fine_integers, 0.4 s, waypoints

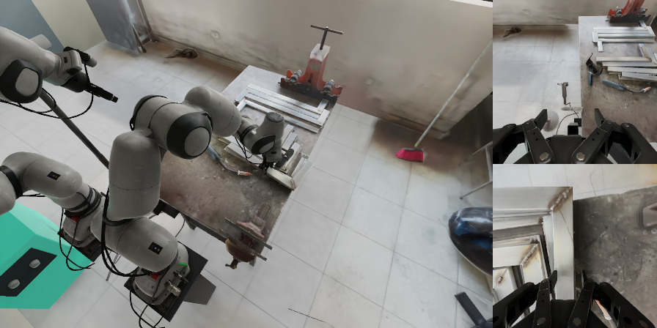R 577 -361 46, -3 -2 -100, -98 19 2, 51. L 351 266 411, 50 -1 -86, 0 -100 0, 89. Camera 1 -559 971, 49 28 -83, 49 -87 0
57680,-36118,4591,19840,-23920,3,5109,35063,26592,41102,30274,-41,8206,8920

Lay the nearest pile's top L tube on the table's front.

58533,-36209,3686,20222,-24039,65,5124,35062,26591,41103,30274,-41,8206,8920
